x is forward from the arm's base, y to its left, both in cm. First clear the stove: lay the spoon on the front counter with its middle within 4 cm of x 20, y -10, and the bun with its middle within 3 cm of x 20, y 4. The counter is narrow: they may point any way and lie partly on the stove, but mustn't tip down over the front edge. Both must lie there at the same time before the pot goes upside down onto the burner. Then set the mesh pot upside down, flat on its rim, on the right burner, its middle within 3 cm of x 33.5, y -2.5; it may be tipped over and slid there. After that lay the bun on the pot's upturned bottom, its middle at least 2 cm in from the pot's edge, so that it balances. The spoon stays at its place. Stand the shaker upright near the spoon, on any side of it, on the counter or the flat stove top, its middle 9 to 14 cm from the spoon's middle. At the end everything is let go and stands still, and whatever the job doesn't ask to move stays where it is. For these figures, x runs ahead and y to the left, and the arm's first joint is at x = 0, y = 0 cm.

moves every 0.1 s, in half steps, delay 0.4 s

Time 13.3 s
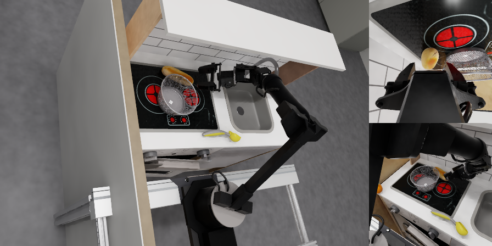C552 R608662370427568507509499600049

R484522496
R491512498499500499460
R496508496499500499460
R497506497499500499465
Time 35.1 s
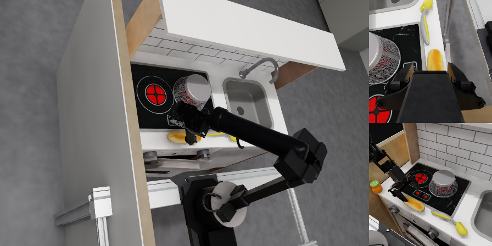C552 R603660325563577513490491599055

R504502496
R504502496
R504502496
R503500497
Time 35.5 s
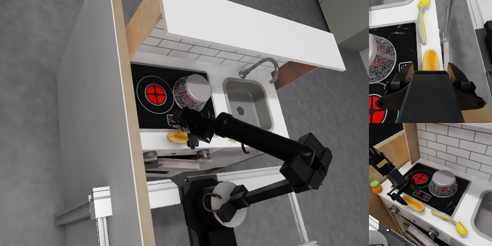C552 R604660323560578514488491599055

R504500498
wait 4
R500506500
R501512501
R501524501
R500532503
R502538504
R503538506
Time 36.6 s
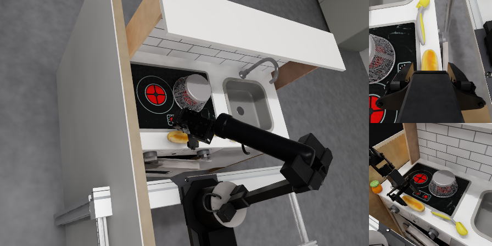C552 R604661322560579515488490599055

R503528506
R503520503
R503510503501498499460
R503504503501498499460
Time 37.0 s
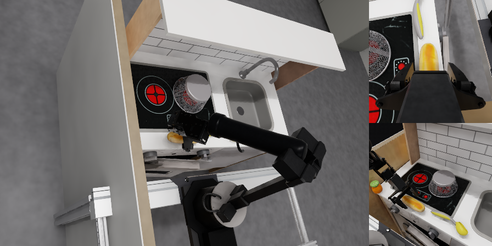C552 R603667323558580514490490599055

R502502504500498500460
R502502504500498500468
R502502504501498499469
R502502504500498500469
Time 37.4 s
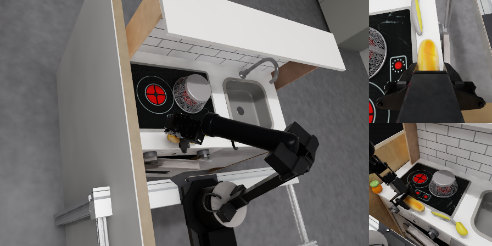C552 R604670322559580514490490599033

R501492501
R501484501
R500472503
R502462504
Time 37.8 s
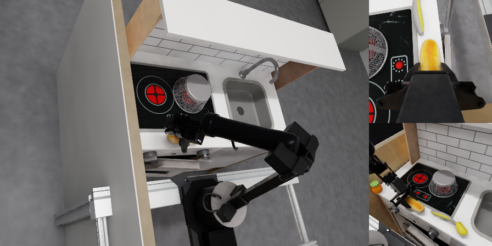C552 R604670323559580515488490599032

R500462506
R497472503
R497482503
R497490503
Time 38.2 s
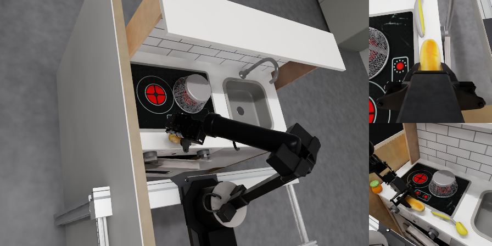C552 R605667323560578516486491599032

R497494503
R497494500
R497494500
hold
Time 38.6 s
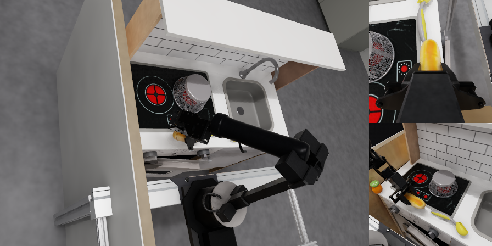C552 R605664323560579516486491599032

hold
hold
hold
hold
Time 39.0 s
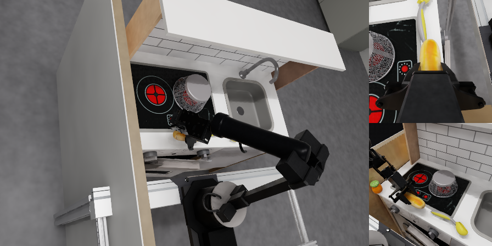C552 R604663323560579515487490599032

R503490514
R504480528
R511462553
R516448574
R517456579
R519468574
R518476569
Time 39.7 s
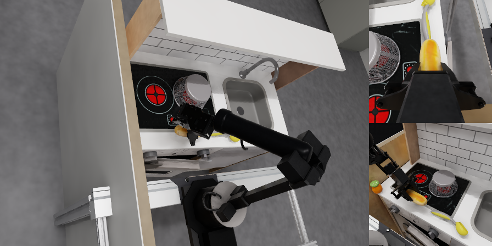C552 R605659328559579514487492599032

R517490567
R517504562
R515510552
R512510543
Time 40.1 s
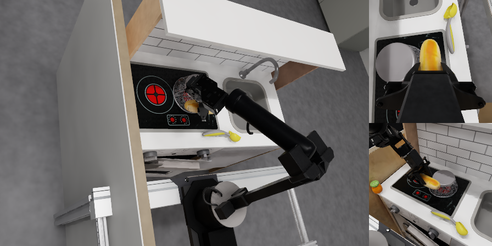C552 R607650344557581516488489599032

R507508528
R505512521
R505514521
R505516518
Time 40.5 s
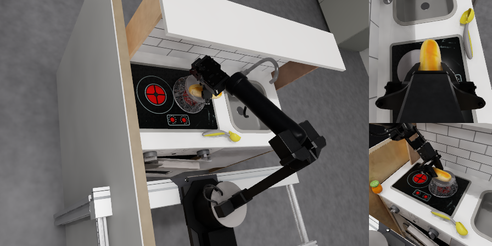C552 R609650354557581515489489599032

R504514517
R504512517
R502510515
R502514510
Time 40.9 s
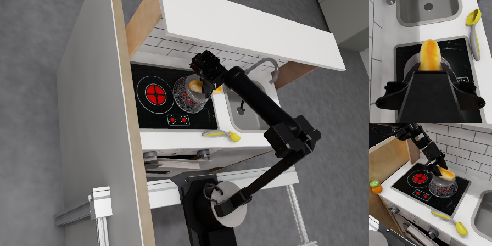C552 R610651357558580514490490599031

R500518506
R502514504
R500508503500498497525
R500506503500498497526
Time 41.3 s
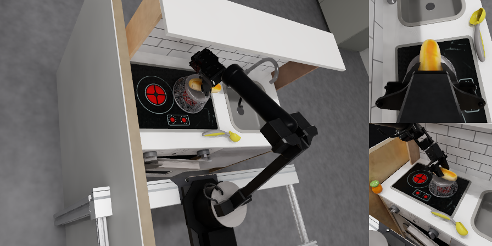C552 R611653359558580514490490599031

R503506503500498497521
R500506503
R501504501
R501504501
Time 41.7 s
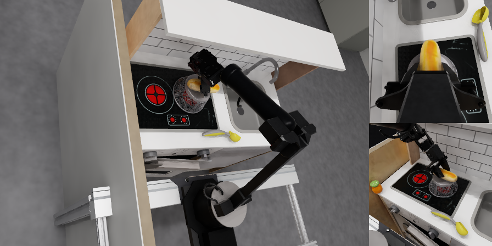C552 R610654360558580514489491599052

hold
hold
hold
hold
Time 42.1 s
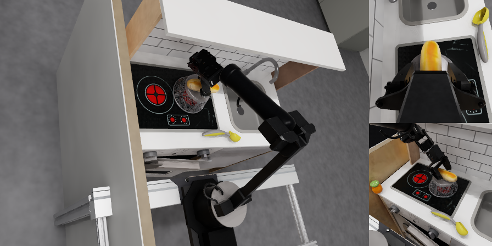C552 R611654360559580514489491599055

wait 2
R492498503503500500500
R485496505506500500500
R468490503507500501500
R449482505509500502500
R432480494504498504500
R427484482
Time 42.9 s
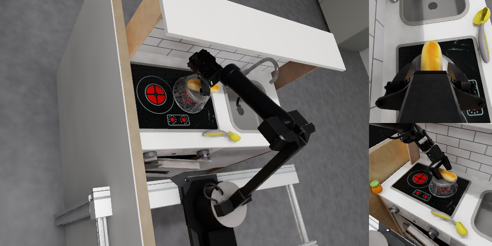C552 R611655360559579515489490599055

R430492463495496514500
R436500449491494524500
R462498465495496517500
R467500459495496517500
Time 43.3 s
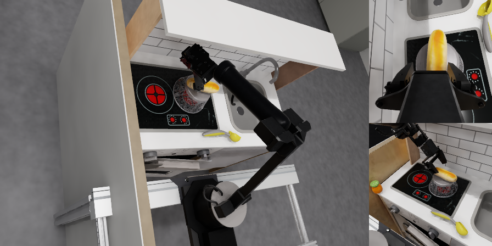C552 R600651361558579520488484598055

R459506444491496527500
R464504451492494523500
R464502451492494523500
R459506441490494529500
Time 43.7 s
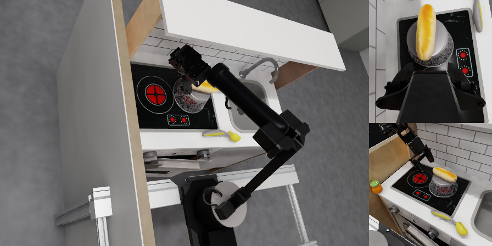C552 R592652354548586516488489599055

R465502449492494523500
R464500448494492524500
R456506441491492530500
R467502450492494523500
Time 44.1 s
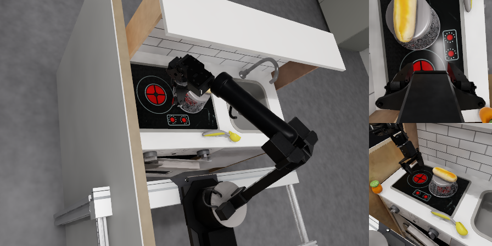C552 R584654343531594512488492599055

R467502450491494522500
R459506441491492527500
R467502448494492521500
R468502446491492522500
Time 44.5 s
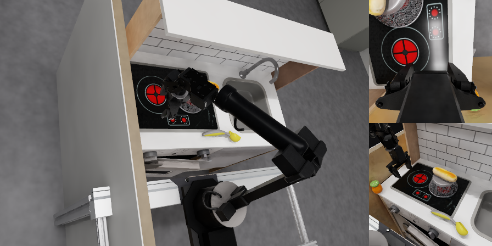C552 R578656334515599508486494599055

R464504442490492526500
R467504448492492523500
R474502457494494519500
R477502463494496516500
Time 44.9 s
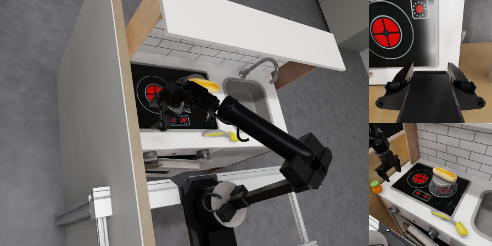C552 R571657325498600503483497599055

R479502467495496514500
R483500471496496513500
R488498475496496510500
R489498479496496507500
